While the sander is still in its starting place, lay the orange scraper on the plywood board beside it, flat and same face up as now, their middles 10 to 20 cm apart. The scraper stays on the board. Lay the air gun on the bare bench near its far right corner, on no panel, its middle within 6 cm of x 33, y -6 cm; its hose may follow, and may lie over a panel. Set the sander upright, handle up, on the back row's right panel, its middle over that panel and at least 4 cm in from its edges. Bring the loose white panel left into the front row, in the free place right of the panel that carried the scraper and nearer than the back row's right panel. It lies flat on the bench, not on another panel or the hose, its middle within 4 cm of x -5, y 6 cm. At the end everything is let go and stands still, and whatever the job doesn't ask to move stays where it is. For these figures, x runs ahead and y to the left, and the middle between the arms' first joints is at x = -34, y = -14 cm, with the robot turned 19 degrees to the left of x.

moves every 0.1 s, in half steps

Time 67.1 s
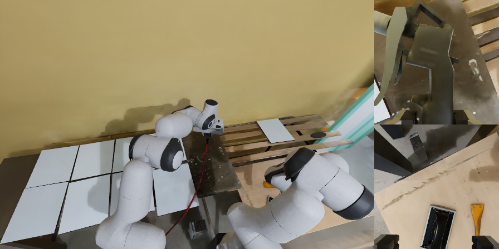C548 R655760349501600500526499597065e606618302 L543729430504600498598496483031e476638338

R646632478498524502500 L545678556505504507490
R621656484498522502500 L537662545505504509490
R601670489500522500500 L532648536505504509490
R582664492502520498500 L527626530507506509490
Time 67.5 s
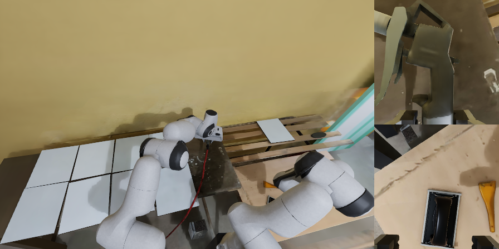C548 R671780346498600499536502593065e624634308 L546754435504600496598496482031e481654347

R572652495501518496500 L526610526507506509490
R562628497501518494500 L522588523507506509490
R556608498501518494500 L519572521507506507490
R544584499501514494500 L517554520509508507490
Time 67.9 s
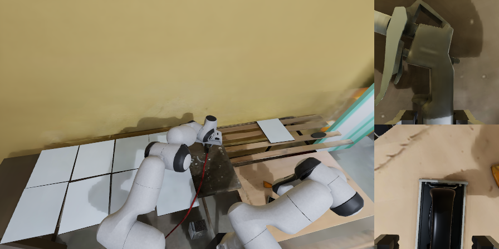C548 R677801345497600499541502591065e635652313 L548767436504600496598496482031e484664350

R536568501501510494500 L515542518509508507490
R530548500501508494500 L514530514509508509490
R526532498503508491500 L514524512507506509490
R522516497503506491500 L514518510507506509490
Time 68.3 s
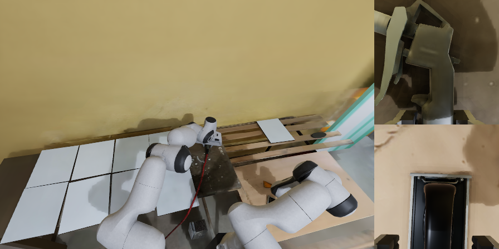C548 R679810346497600499543502590065e638661315 L548770437504600497598495482031e485667350

R520504497501506492500 L513514508507506509490
R518496495501506494500 L511512506507506509490
R519492495501506494500 L511512506507506509490
R518490495501506494500 L509512507507506509490
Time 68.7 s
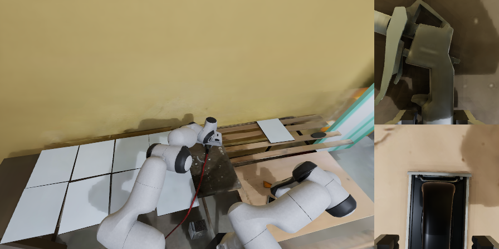C548 R679811346497600499543502590065e638662315 L549770438503600498598496481031e485668350

R515492494501506494500 L511512504505506507490
R513492494501504494500 L509508503503502506490
R507494495 L505506503
R504494497 L498500502
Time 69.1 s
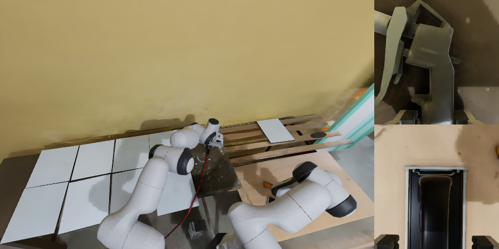C548 R682810345500600500545500589065e638662315 L551772438501600500597499478031e487670350

R498496500 L494498501
R496496501 L492498499
R496496501 L495498497
R496496499 L497498496
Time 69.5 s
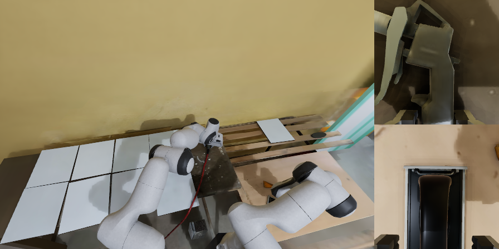C548 R682810345500600500545500589065e638662315 L550772439500600500598500479031e487671350

R498496498 L499498496
R498496498 L499498496
R498496498 L499498496
R498496498 L499498496
R498496498 L499498496
R498496498 L499498496
R498496498 L499498496
R498496498 L499498496
R498496498
R498496498
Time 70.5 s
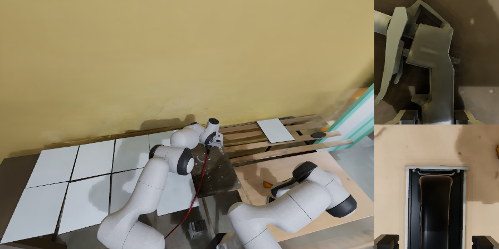C548 R681810345500600500545500589065e638662315 L550772438500600500598500479031e487671350

hold
hold
hold
hold
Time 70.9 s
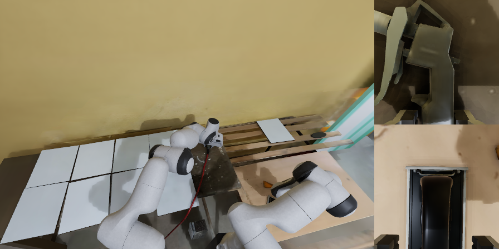C548 R681810345500600500545500589065e638661315 L550772438500600500598500479031e487671350

hold
hold
hold
hold
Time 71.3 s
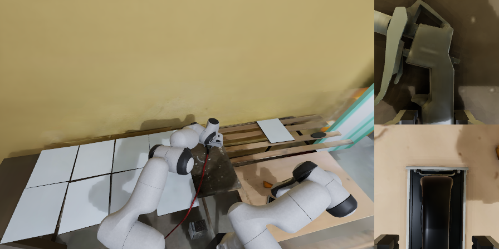C548 R681810345500600500545500589065e638661315 L550772438500600500598500479031e487670350

hold
hold
hold
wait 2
R502512502 L500500502502500500526
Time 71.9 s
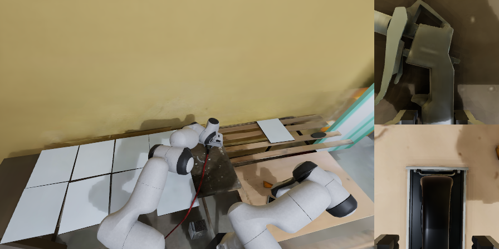C548 R681810345500600500545500589065e638661315 L550772438500600499598500479031e487670350

R504524501 L500500502502500500526
R506544501 L500500502502500500525
R508564501 L500502500500500500506
R512574502 L500496498
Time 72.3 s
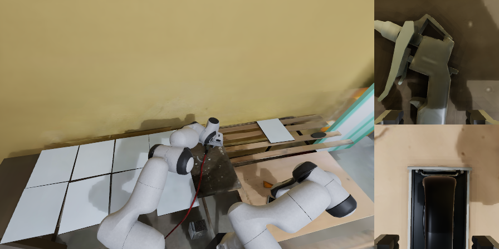C548 R680812344500600499545501589065e639663315 L550770439500600500598500479055e487669350

R517578508 L497486494
R520568509 L495460491
R520558511 L494436487
R520546511 L475410471
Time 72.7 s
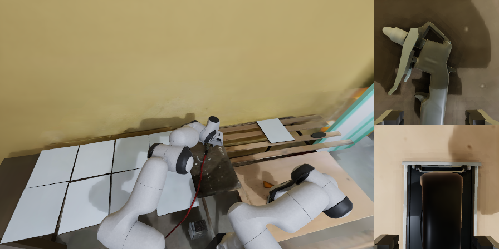C548 R681818344499600499545501589065e640668315 L550765438500600501598500479055e486665349

R518538510 L459392454
R516532510 L420396423496496499500
R515528508 L388406399496494499500
R513522508500500500460 L361422379496494499500
